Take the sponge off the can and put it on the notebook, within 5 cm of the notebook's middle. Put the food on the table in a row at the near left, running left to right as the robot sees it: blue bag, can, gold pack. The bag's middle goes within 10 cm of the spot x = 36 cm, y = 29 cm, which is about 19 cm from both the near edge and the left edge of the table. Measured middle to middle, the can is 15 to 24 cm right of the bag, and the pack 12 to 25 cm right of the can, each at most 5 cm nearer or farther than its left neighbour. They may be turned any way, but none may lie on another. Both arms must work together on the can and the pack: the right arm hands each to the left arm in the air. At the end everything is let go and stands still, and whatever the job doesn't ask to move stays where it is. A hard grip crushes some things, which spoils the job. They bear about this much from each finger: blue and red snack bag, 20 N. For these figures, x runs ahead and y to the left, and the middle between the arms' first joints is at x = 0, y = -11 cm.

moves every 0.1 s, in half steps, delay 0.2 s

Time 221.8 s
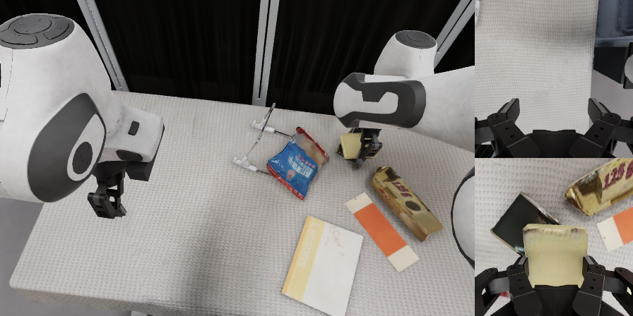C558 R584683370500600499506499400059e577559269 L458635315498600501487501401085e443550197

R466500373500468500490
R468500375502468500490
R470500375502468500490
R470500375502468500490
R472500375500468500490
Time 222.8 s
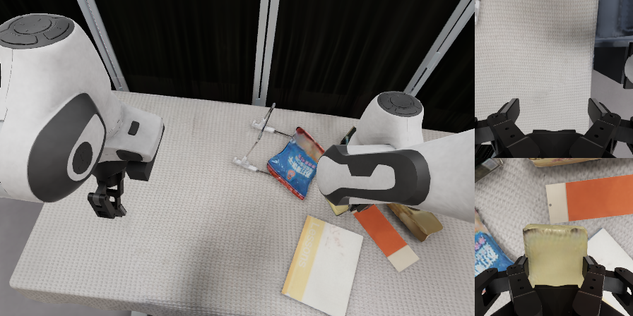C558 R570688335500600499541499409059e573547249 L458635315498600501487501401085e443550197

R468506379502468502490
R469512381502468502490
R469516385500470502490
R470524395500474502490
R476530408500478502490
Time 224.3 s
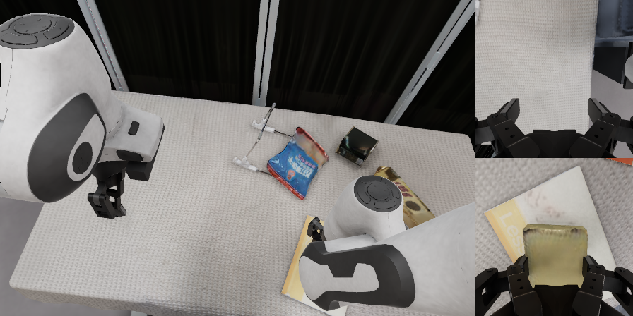C558 R559699305500600501568501427059e569545241 L458635315498600501487501401085e443550197

R503524477
R505518479
R507514479
R508508481
R508508483
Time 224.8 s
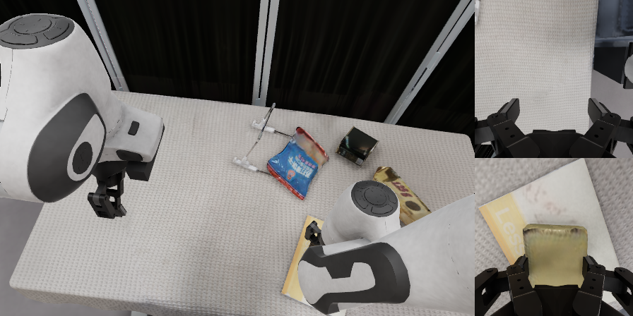C558 R558702304500600500570501428059e569546244 L458635315498600501487501401085e443550197

R508506483
R508506483
R506506487
R503502492
hold
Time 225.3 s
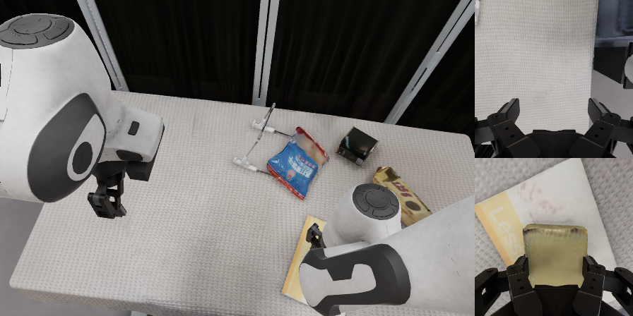C558 R559703303500600500569500428059e569546244 L458635315498600501487501401085e443550197

hold
hold
hold
hold
R500498502500500500527 L504502501498496498494
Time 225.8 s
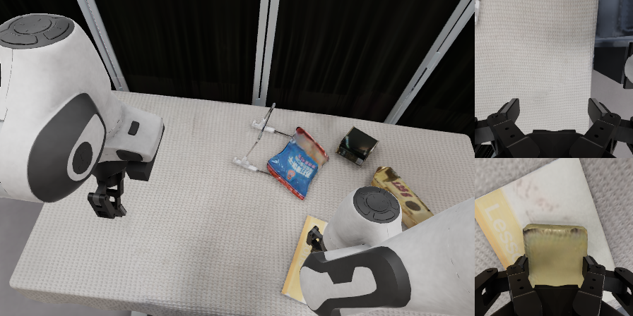C558 R559703302500600500570500428059e569546244 L458635315498600501487501401085e443550197

R500498502500500500527 L508502503496492497494
R500498502500500500527 L521506509491480493494
R500500502500500500515 L534510514486470488500
R500486502 L547514520480462484500
R500472502 L553516523476456483500
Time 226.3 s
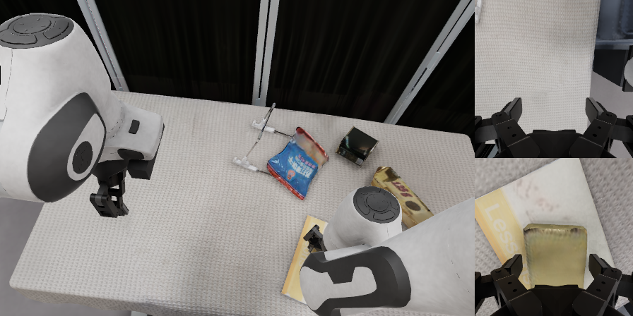C558 R559703302500600500570500429085e569545243 L459635315501600500493500400079e443550199

R508450519 L558518527471452481500
R514430532502500502500 L558518529469452482500
R523428556 L554518529472456483500
R531436573502498504500 L548516526474460485500
R534450576502498504500 L543512523476464487500
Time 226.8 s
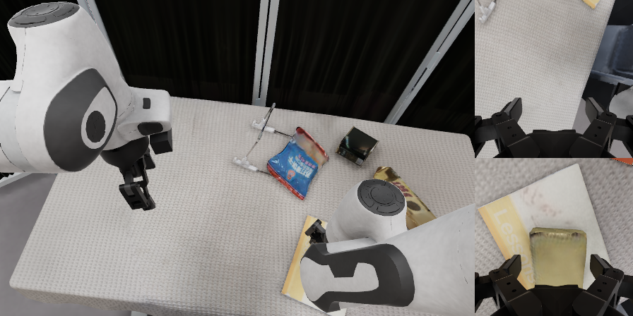C558 R560697306500600501571501430085e569544240 L468637319513599490521488403079e445546208

R539468582501498506500 L539510519478466487500
R539480584499500506500 L539508519480468486500
R539488588499500506500 L537508518480468486500
R527500569497500506500 L528506515483476490500
R525504573497500506500 L528508515483476490500
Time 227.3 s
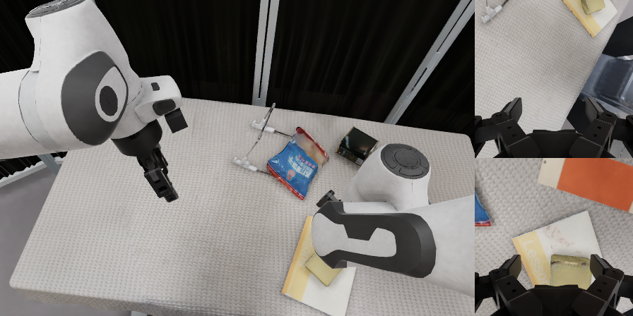C558 R567688321498600506573505432085e571544238 L475639322524596484539476411079e446543217

R526504577497498508500 L532508516482474488500
R531500589497498508500 L537508518482470486500
R525500573497498506500 L528508517485476490500
R528500577497500506500 L529508519485476490500
R526500579499498508500 L531508520482472488500
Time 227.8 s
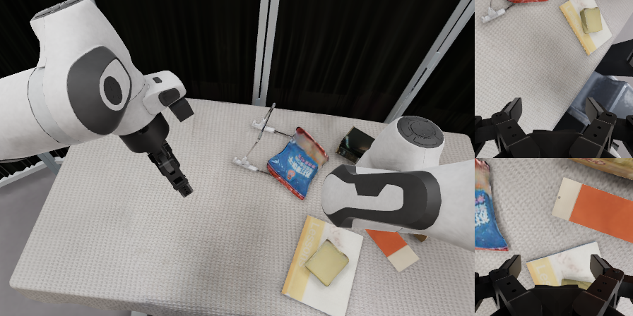C558 R573686334496600507574508434085e573546245 L480640323532593482550467420079e446542222

R529498589499498508500 L535510522482470486500
R523500572499498508500 L529510519485476490500
R526500575497500508500 L529512521485476490500
R526500581497498508500 L531510522485472490500
R528496591499498510500 L536512526484470488500
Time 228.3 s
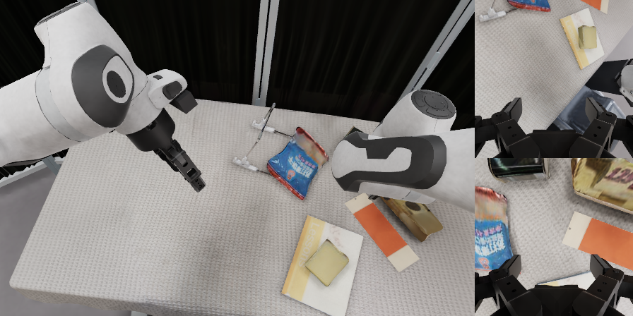C558 R579685347494599509576511435085e575549252 L485641325540589480559458431079e447542226

R522498578499498510500 L527510525489476489500
R522498580499498510500 L527512525489474489500
R525498582499498510500 L532512526487472490500
R526494591499498510500 L534514526484468488500
R518496576499498510500 L529514523487476490500
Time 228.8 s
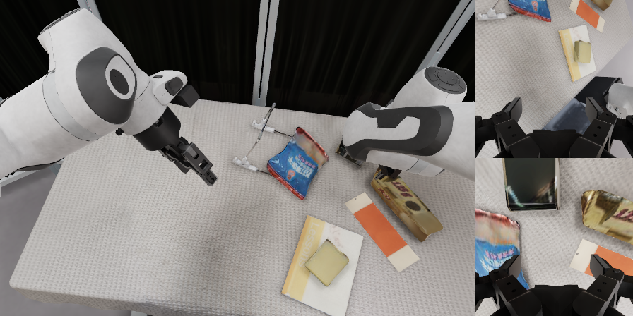C558 R585683360492599510577513437085e578553260 L490642327549585481566450444079e447542229

R521500582499498510500 L531516522487474490500
R521504584502498512500 L533516524487470490500
R521504586502498512500 L536514526487468490500
R515506569500498512500 L529514519489476491500
R510516561500498512500 L530516516487476492500
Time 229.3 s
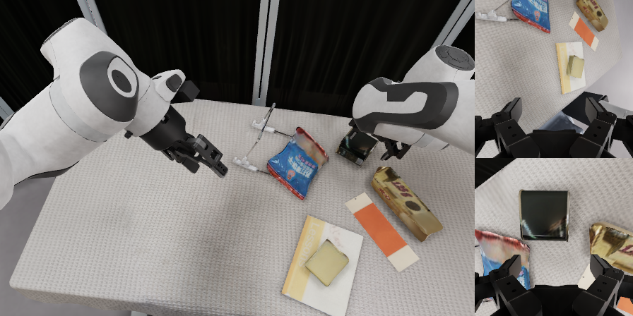C558 R591682373490599512578516439085e581558267 L494643330557580484571442460079e448542232

R503522552500498512500 L532518516487474490500
R498526547502498512500 L535518518487472490500
R495522541502498512500 L530520514489476491500
R494522533502500512500 L530520512489476491500
R491518525501500510500 L528518511489478493500
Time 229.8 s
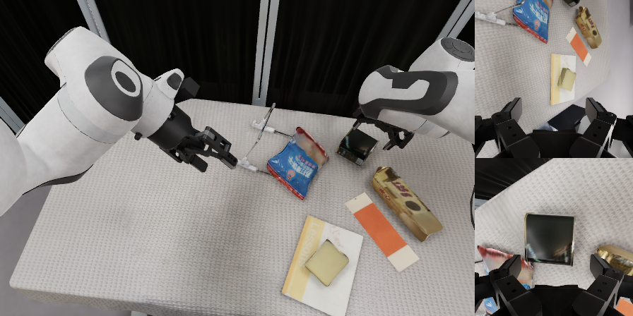C558 R594685381488598512579517441085e583563273 L499644333564576487572435474079e448542234

R491518521501500510500 L528518511489478493500
R488516520501500510500 L528518511489480493500
R488512518501502510500 L523516507491484495500
R490508517501502510500 L521518507491484495500
R490502517503502510500 L521516507493484495500
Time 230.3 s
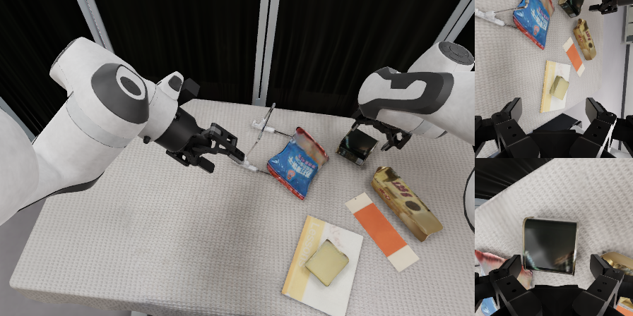C558 R595689382486598512579518442085e585566276 L502645334568573490571432486079e449542236

R490500517503502508500 L519516506493486495500
R490498517503502508500 L515516504496490497500
R488498516503502508500 L512514502496494499500
R492500513501502508500 L510514503
R495502509 L510512503
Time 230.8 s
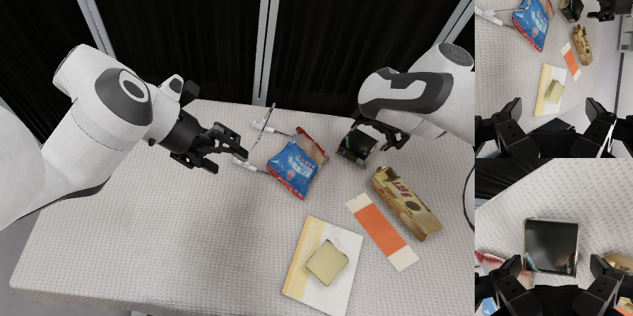C558 R594689383485598513579520442085e585567276 L504645335570571492571430491079e449542236

R499502504 L510512503
L508512503
L506510501
R498498496 L502506502
R498496496
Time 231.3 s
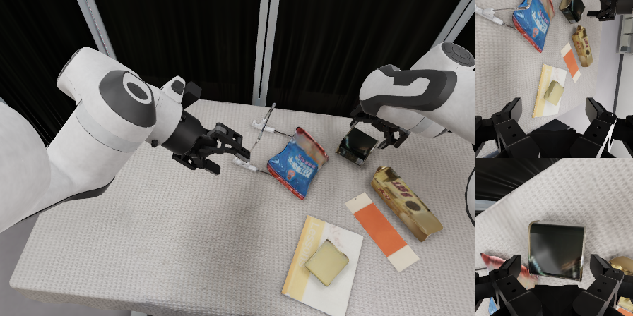C558 R594689385482598513578522441085e586568277 L505647335570571492571430493079e449542237

R499498496
L498496500
L500496500
L500494500
L500496500
L500496500
L498496500
L498496500
L500496500
L500496500
L500496500
L498496500
L498496500
L500496500
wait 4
R502504498
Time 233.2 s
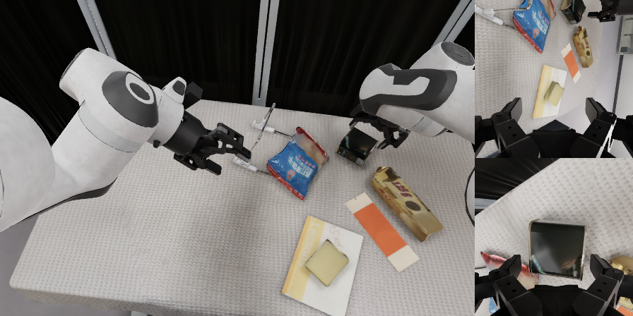C558 R594689384482598513578522441085e586568277 L505647336570571493571430493079e449542238

R502508498500504498500
R502518498
R502528500
R500534502
R501542506
R499542510504504498500
R500540512504504498500
R492532517
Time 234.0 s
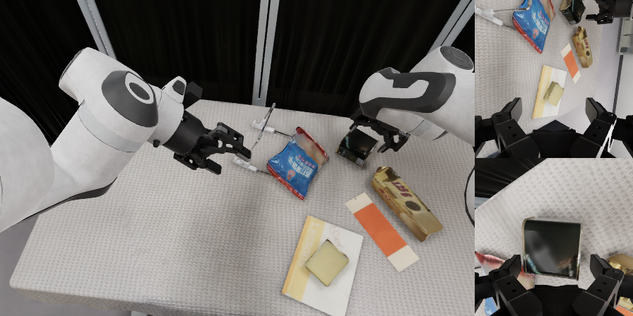C558 R594692383482598512578521440085e587568277 L505647336570571493571430493079e449542238

R487522522
R483516526
R482514531
R484514532502506498500
R486516534499506496500
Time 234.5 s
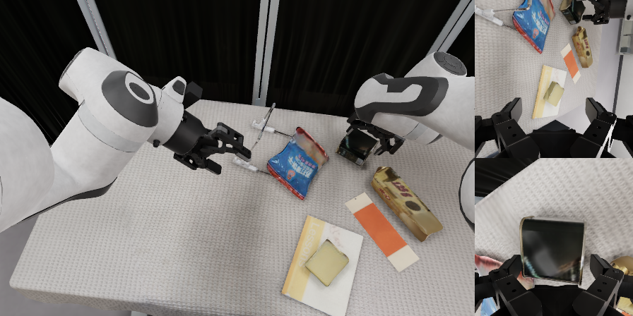C558 R592695383483598512578521441085e586570279 L505647336570571493571430493079e449542238

R490522534495506491500
R492526531492506487500
R492528531490504483500
R490530532488504481500
R492532529487504479500
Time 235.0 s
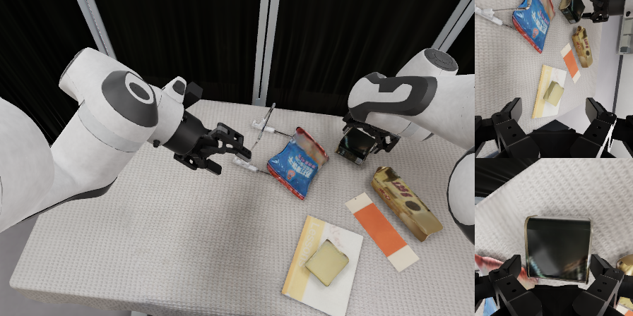C558 R590695384486599509578517440085e583571280 L505647335570571493571429493079e449542238

R496534529487502477500
R499534526489502479500
R501534526490502481500
R501530526494504487500
R503526526496504488500
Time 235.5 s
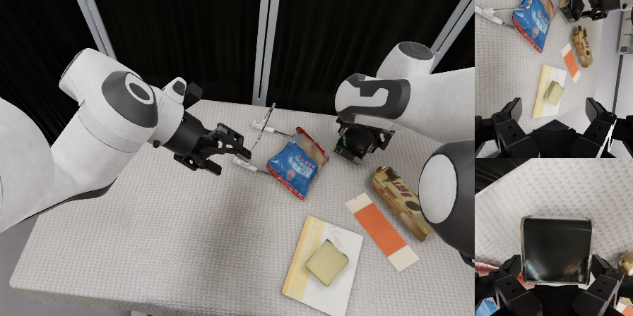C558 R589698385496600502579504439085e579573283 L505647335570571492571429493079e449542238

R505522524499504492500
R505518522499502492500
R505516522499502492500
R505516522499502492500
R503514520499502494500
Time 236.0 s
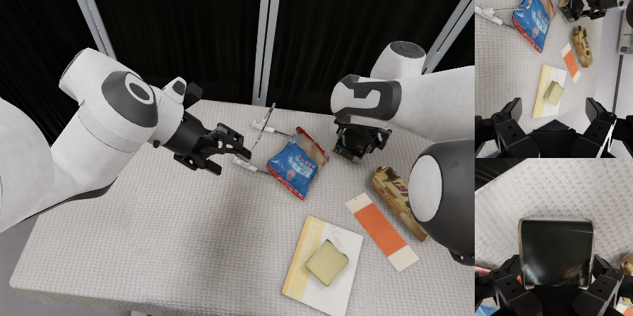C558 R589699386498600500579502439085e578576285 L505647335570571493571429493079e449542238

R502512516
R501508510
R501502504
hold
R500494498
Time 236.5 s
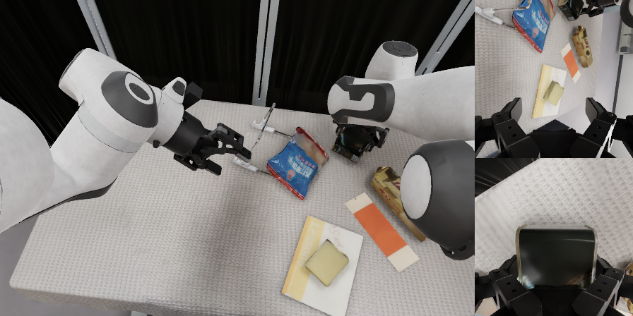C558 R589701388500600500579500438085e577578287 L505647335570571493571429493079e449542238

R499494496
R499494496
R499494496
R499494496
R499494496
R499494496
R499494496
R499496496
R499498496
R499500494
R499500494
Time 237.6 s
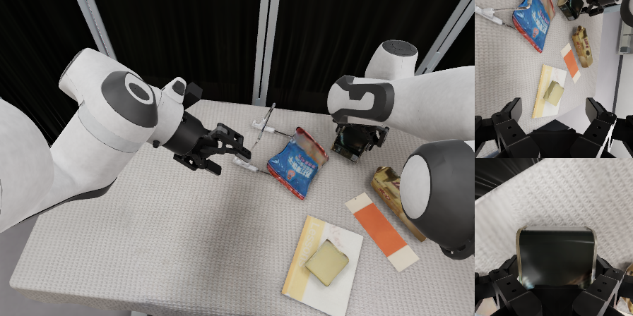C558 R589701389500600500579500438085e577578287 L505647335570571493571429493079e449542238

R499502494
R499500494
R499502494500500500480
R499502494500500500480
R499502496500502500483
R500504498500502500483
R500504498500500500483
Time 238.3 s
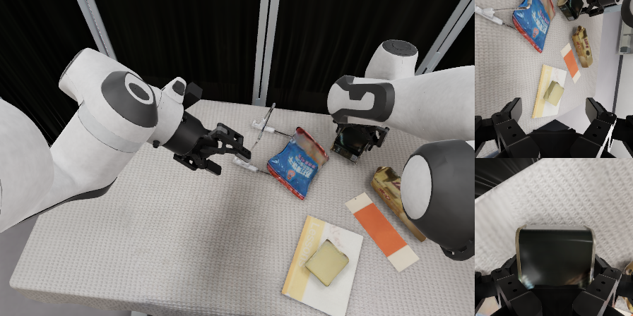C558 R589700388500600500579500438082e577578286 L505647335570571493571429493079e449542238

R502504498
R500490498
R498476496500500502490
R484452484499506506490
R471430476495512511490
R449420462494520517490
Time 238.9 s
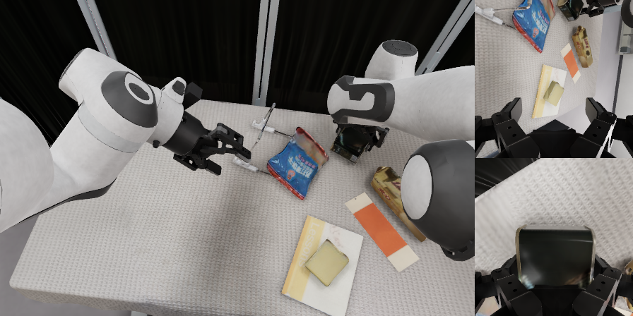C558 R589700387500600499578499438082e577576285 L505647335570571493571429493079e449542238

R432418454493526523490
R427430453495526525490
R425440447493526527490
R424448443493528527490
R426452445493528527490
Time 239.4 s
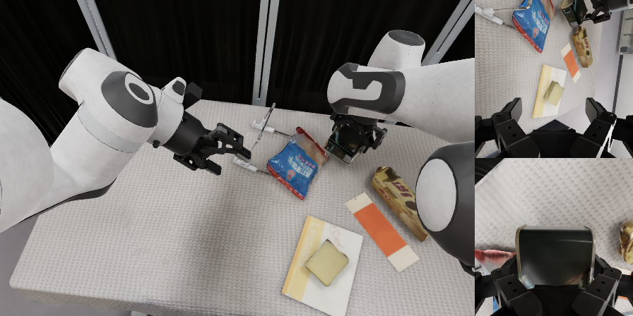C558 R580690379491599495569503427082e576569279 L505647335570571493571429493079e449542238

R424452445494530529490
R424448445494532529490
R427446449494530529490
R427444447494530529490
R427442447494530529490
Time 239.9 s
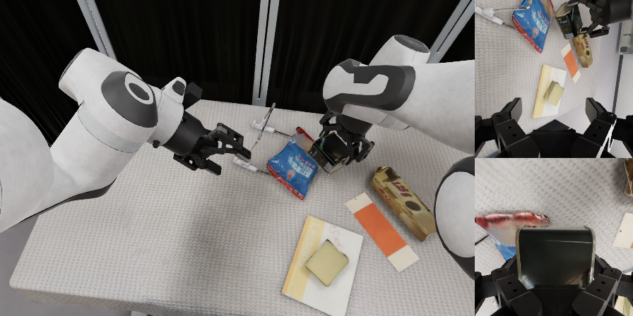C558 R566685368476597492553506416082e575561272 L505647335570571493571429493079e449542238

R429444451494530529490
R427442449494530529490
R427442449494532529490
R429442451494530529490
R427440451496530529490
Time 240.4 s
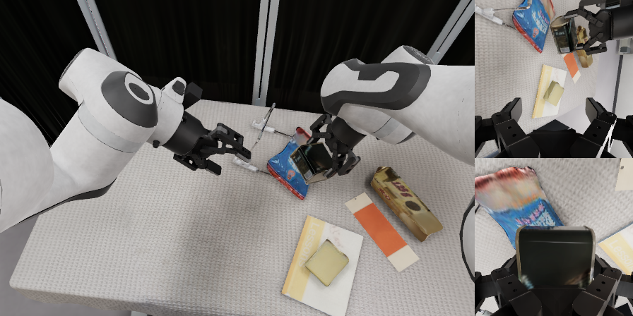C558 R553680357460592492536507407082e574555263 L505647335570571493571429493079e449542238

R427440451496532529490
R430440455495532527490
R430440455495532527490
R430440457495532527490
R432442460497530525490
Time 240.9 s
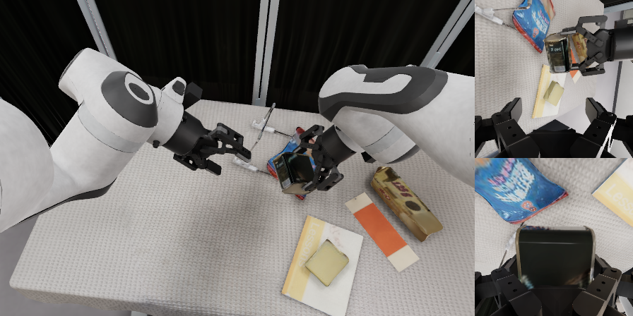C558 R539674345446584495517505402082e572550254 L505647335570571493571429493079e449542238

R453450478500522518490
R460454483502520516490
R463456491502520516490
R461456495502520516490
R463458497502518514490
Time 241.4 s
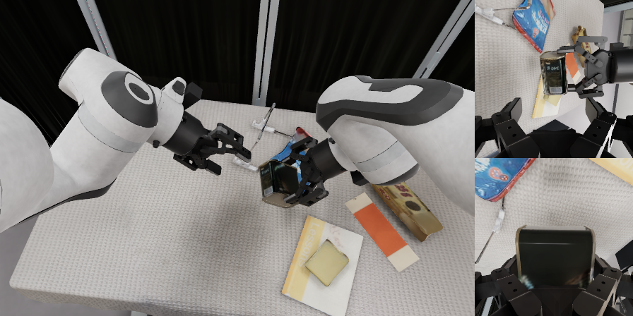C558 R530669337437578499503501400082e571546245 L505647335570571493571429493079e449542238

R466460500504516512490
R470462506505512509490
R471464508505512509490
R473464509505510509490
R471464512505510509490
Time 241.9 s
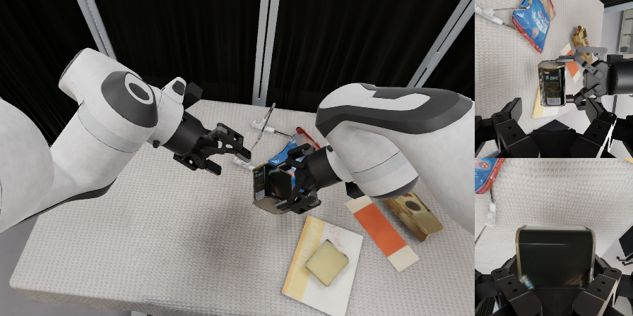C558 R526668333433575502496499400082e570545241 L505647335570571493571429493079e449542238

R471464512505510509490
R473464513505510509490
R478466517505508507490
R482468518507506505490
R485468522507506505490
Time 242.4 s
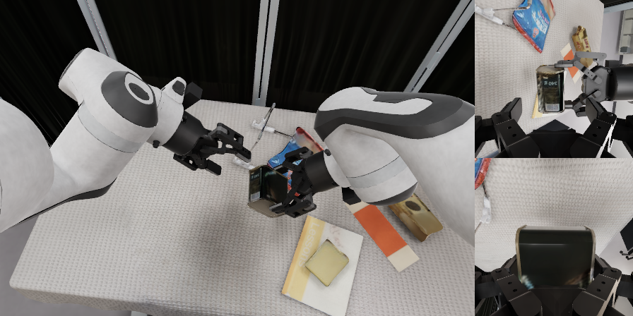C558 R524667331431573503492497400082e569544239 L505647335570571493571429493079e449542238

R485468522507506505490
R485470522507506505490
R486472520507504505490
R492480515
R496488513
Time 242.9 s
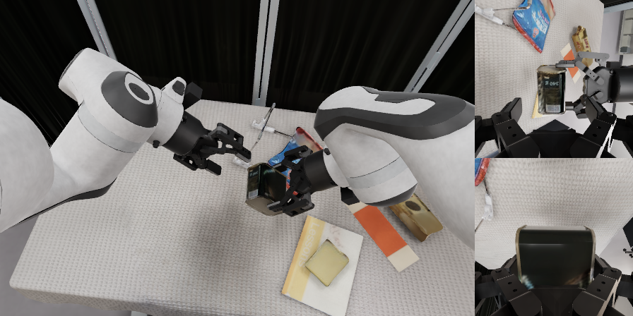C558 R522664332431572506490499401082e569544237 L505647335570571493571429493079e449542238

R499498508
R501502506
R501504506
R501504506
R501504506 L506508497
R501504504 L514514496
R501506504 L531532494
R501506504 L549546492
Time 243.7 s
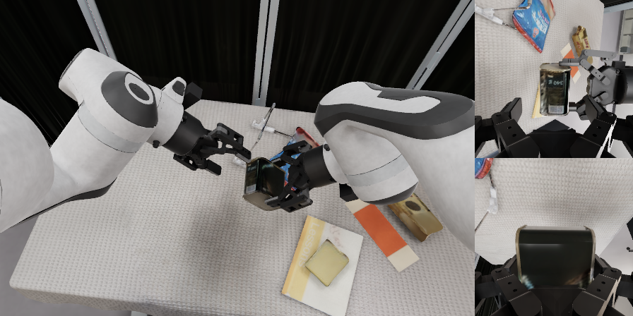C558 R522662333430571508489500401082e568544236 L505647335570571492571429493079e450542238

R501506504 L564560494
R502504502 L572568499
L567570506
L558566511
L544556515
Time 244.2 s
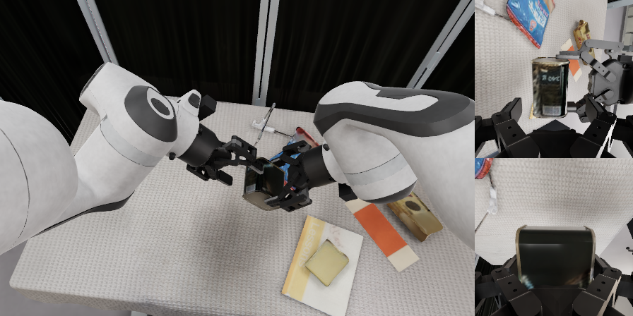C558 R522663333430571507489500401082e569544237 L513653331569572491571430493079e451542239

L535544518
L527532521
L521522522503498496500
L519518522505498495461
L519516522505498495461
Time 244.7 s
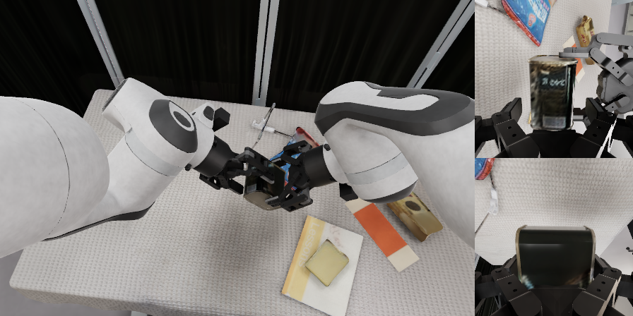C558 R522663334430571507490500401082e569544238 L517659330569572491571430494079e453542243

L519518522504498498461
L517518522504498498476
R494498497 L520516518502498498487
R491496495 L516514516502498498487
R489496493 L514514516500498498487
